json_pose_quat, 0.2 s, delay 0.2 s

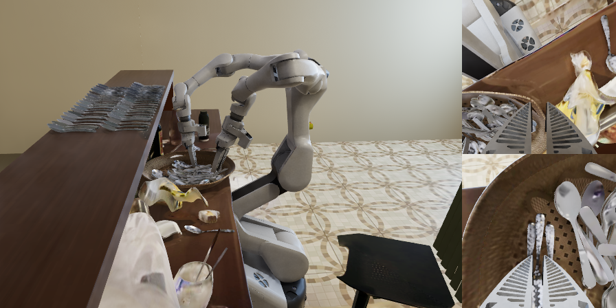R 475 -228 28, -15 3 -99, 15 99 1, 17. L 386 170 158, 35 -8 -93, 50 86 11, 26. Camera 488 1785 814, -10 -93 -34, -99 10 0
{"right": {"position": [0.475, -0.228, 0.028], "rotation": [0.078, -0.073, -0.994, -0.008], "gripper": 0.017}, "left": {"position": [0.386, 0.170, 0.158], "rotation": [0.182, 0.263, 0.947, 0.006], "gripper": 0.026}}

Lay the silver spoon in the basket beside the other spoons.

{"right": {"position": [0.462, -0.229, 0.085], "rotation": [0.076, -0.075, -0.994, -0.008], "gripper": 0.019}, "left": {"gripper": 0.028}}
